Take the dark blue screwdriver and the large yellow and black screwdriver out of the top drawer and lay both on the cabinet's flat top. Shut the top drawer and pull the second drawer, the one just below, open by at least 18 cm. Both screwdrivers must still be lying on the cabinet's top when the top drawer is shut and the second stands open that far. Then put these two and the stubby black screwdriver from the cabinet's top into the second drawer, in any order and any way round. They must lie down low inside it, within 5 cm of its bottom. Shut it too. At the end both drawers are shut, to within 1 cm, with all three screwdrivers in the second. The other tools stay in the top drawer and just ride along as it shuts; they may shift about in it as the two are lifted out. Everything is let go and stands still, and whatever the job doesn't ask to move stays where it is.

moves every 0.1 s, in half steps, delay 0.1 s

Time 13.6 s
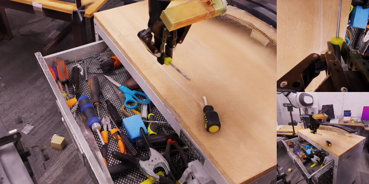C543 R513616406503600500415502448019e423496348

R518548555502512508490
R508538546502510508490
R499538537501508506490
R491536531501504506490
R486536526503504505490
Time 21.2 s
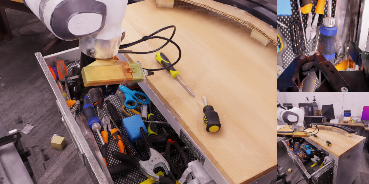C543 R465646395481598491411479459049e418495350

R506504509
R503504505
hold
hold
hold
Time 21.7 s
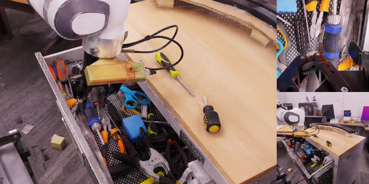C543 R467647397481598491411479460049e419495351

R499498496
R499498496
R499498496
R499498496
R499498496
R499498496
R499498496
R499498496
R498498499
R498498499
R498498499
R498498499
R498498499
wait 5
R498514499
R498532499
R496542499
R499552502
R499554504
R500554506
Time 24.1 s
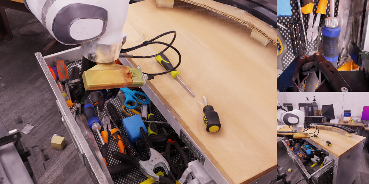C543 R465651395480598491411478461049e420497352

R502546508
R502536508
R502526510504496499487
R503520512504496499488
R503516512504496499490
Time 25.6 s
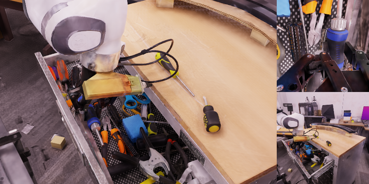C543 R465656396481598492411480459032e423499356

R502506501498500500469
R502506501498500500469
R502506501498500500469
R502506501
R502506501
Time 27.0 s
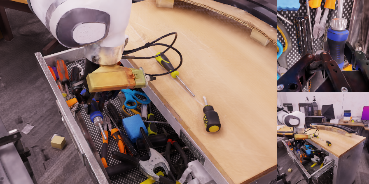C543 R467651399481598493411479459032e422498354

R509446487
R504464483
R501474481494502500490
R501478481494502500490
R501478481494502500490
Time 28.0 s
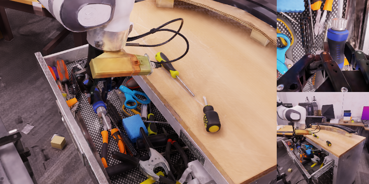C543 R469643398481598491411479460032e419495350

R496506499
R498504499
hold
hold
R502502501
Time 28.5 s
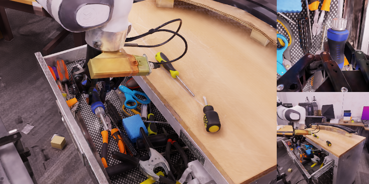C543 R469643398481598491411479460032e418495349

R503502503
R503502503
R503502503
R503502503
R503502503
R503502503
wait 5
R501480510502498500490
R503460518
R503420536505498495490
R504386547507498494490
R504368565507498494490
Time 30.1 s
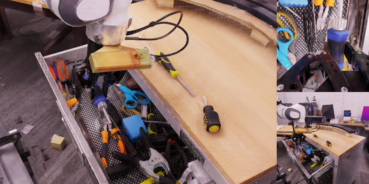C543 R470639401483598493411482459032e417494348

R508364579507496494490
R512394586507496494490
R516428587505498497490
R520456584501498498490
R513480557
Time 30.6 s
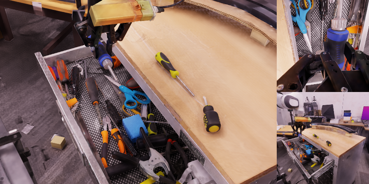C543 R474619417490599500411491456032e411491344

R518494563498498500490
R524502570498498500490
R530502585500498500490
R524504568
R525504572498498500490
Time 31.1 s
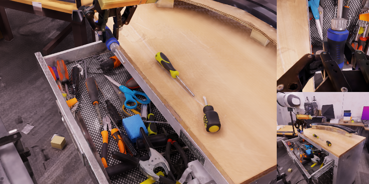C543 R478616431493600503411495455032e414493350

R526502576500498500490
R529500588
R522502569
R523504573499498502490
R526506578500498500490
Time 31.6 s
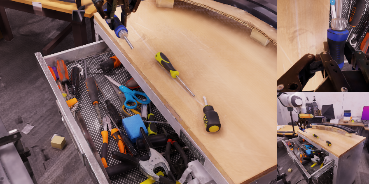C543 R482615443495600505411498454032e418497356

R531504587
R521506567
R523518564498498500490
R523528558
R523534556498498500490
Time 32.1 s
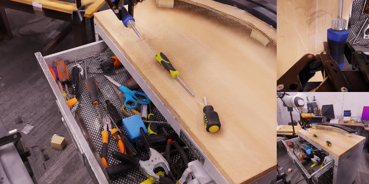C543 R487615456497600507412501453032e422503363

R517542541
R511544526
R506542515
R504534509
R504528509
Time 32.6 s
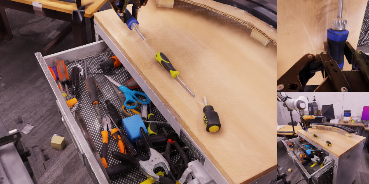C543 R489621461497600507412501453032e425508369

R502524508
R502522508
R502522508
R501518506500500502525
R500514506500500502525
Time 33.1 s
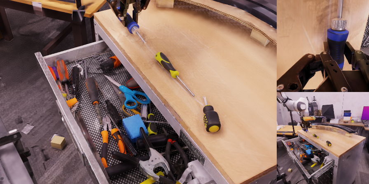C543 R489624461497600506412501453032e426509370

R500512506500500502525
R500510506500500502517
R499512504500500502507
R499512504
R499512504
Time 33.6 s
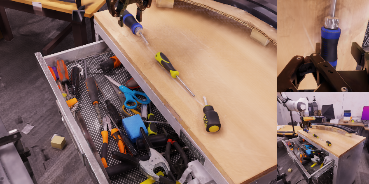C543 R489625462497600507412501453057e426510370

R502510501
R504506501
R504502499
hold
hold
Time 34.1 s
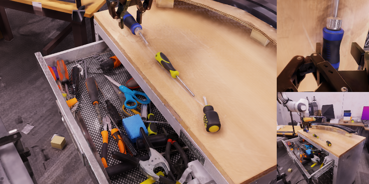C543 R490626462496600507412500453056e427510370

R493498498
R488498495
R488498493
R490498492
R492498492
R493498489
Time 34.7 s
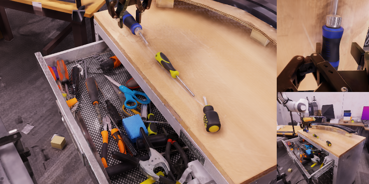C543 R489626462496600507412500453056e427510370

R493498489
R493498489
R493498489
R494496491
R496494493
R497492495
R497494497
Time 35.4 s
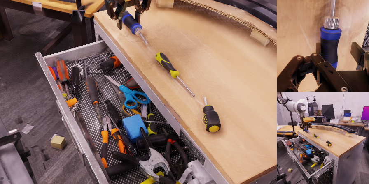C543 R488626461496600507412500453056e427510370

hold
hold
hold
hold
hold
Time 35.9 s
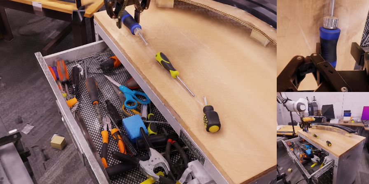C543 R488625461496600507412500453056e426509369

hold
hold
hold
hold
R504502501
R504502501
R504502501
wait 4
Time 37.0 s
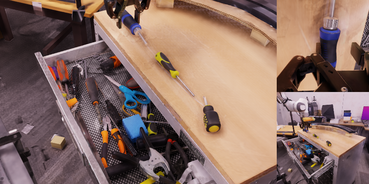C543 R488625461497600507412500453056e426509369

hold
R496478499497504497500
R490454494495508495500
R467446477491514490460
R443446455491518488460
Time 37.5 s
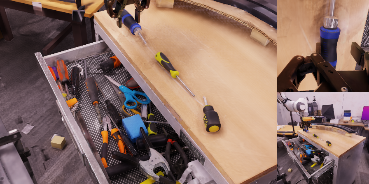C543 R488623461500600506410502456053e424507369

R426452437489520488460
R416470421489518488460
R414484415491518488467
R415496412491516488476
R433498426496512491486
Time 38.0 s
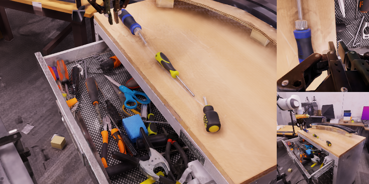C543 R477620454507600498407506465009e416501364

R434498428496512491500
R434498428496514491500
R427498424495514489500
R438494437498512490500
R436494436498512490500
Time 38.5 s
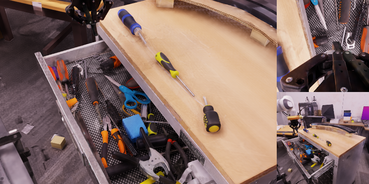C543 R465622443513599492404510472000e410496358

R434494435498514490500
R428496428495514489500
R441494441498510490500
R439494439498510490500
R436494436497512488500
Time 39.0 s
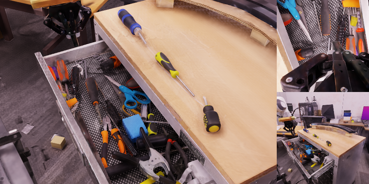C543 R453624433518597486403515479000e405492352

R429496432495514489500
R437494442498512490500
R437500442495512489500
R438504437493514487500
R433512433492516486500
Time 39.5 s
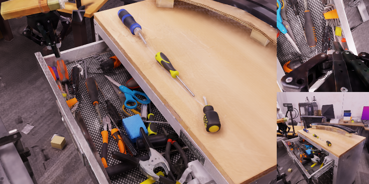C543 R442627424522596482403520487000e401490347

R446506444493514489500
R454520450493514487500
R464534456490516486500
R464552458488518485500
R471546468489516488500
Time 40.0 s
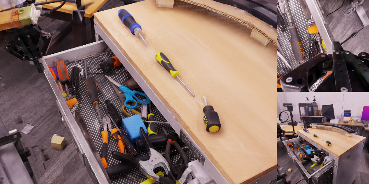C543 R432634415527593476404527495000e399490348

R480560480489514488500
R489570490488514487500
R494582500490516486500
R496564507493512489500
R507552519497512488500
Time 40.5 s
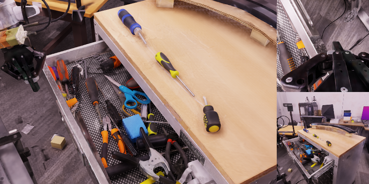C543 R428646410531589467406534502000e400494358

R522540527504512483500
R533522533508512482500
R539510531512512481500
R541502531512512481500
R542498528512512481500
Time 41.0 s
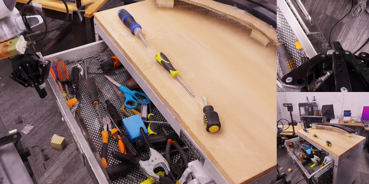C543 R432653413537587467410543510000e401499367

R542496528513510480500
R545496532513510480500
R569494542518512473500
R590494551523516467500
R609492561525520461500
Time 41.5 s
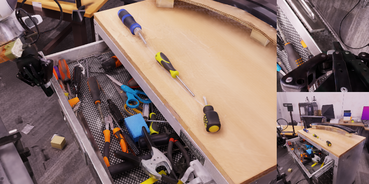C543 R436653416546584470417552521000e401500369

R622492566528522458500
R627490568527522454500
R629490568527524452500
R628488564527524452500
R626488563524524450500
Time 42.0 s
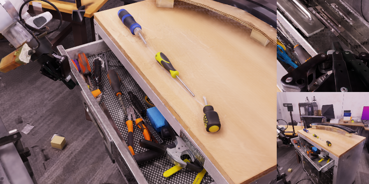C543 R453654425562575477438565544000e400506376

R623488559522524451500
R622486555522524451500
R609486548516518459500
R597486541512514466500
R588486535507508478500
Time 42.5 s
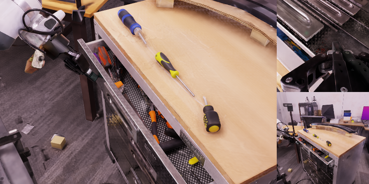C543 R466654433574563478459569560000e399513384

R580486531502504485500
R576488530499502490500
R576488530498502492500
R564488525498500492500
R564488523497500495500
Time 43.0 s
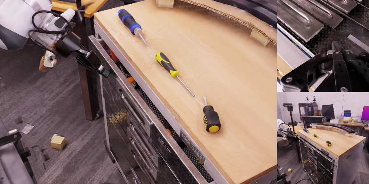C543 R474653437577559478465569564000e400517387

R561488521495498495500
R559490522495498497500
R554490519495498497500
R552490518
R552490518
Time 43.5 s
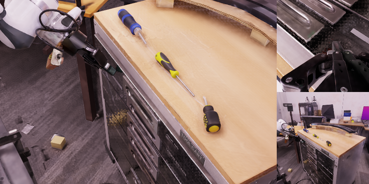C543 R479653439578559478466569564000e401519388

R552490518
R557490520
R559490522
R559490522
R559490522
R559490522
R559490522
R559490522
R559490522
R559490522
R559490522
R559490522
R559490522
R559490522
R559490522
R542492510491498496500
R524496496484498494500
R500500477475500490500
R477506460468500488500
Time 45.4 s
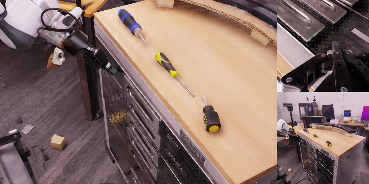C543 R479653439578557477466571562000e401520389

R461510454468500488500
R466532447466500490530
R482548437465502491530
R499556432465504492527
R516566432465506492518
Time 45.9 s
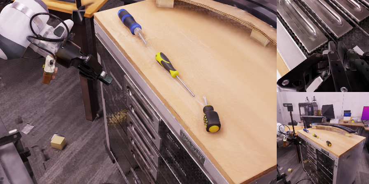C543 R476658431584546470472583548017e397526393

R523568438465506492509
R529570445467506492500
R531568453467506494500
R531560461470506495500
R529552470474506496500
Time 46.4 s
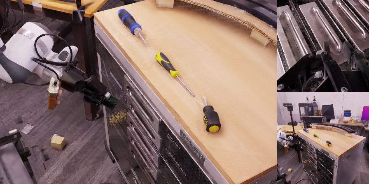C543 R480670420586535463478592533030e397538399

R525542475479506497500
R519534479481506499500
R510520483485508500500
R510516489485508500500
R511512493486508502500
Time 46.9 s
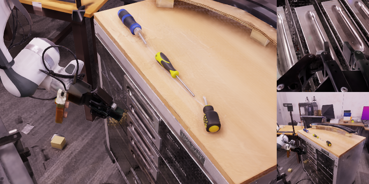C543 R484677417588528461481595525030e398549403

R511512495486508502500
R513514493488508501500
R512516491488510501500
R510516491488510501500
R506514490488510503500
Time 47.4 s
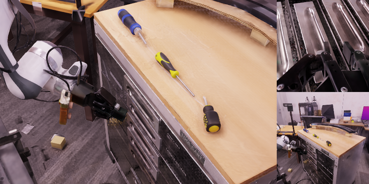C543 R487679418588525460482596522030e399553403

R501510489490508502500
R498506486492508502500
R498502484493508504500
R496502485493508504500
R497500486493508504500
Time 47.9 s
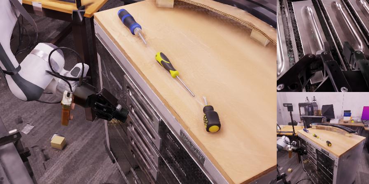C543 R487680418588524460483596520030e399555404

R497502488495508503500
R496502491497506503500
R495504495
R495504497
R496502499
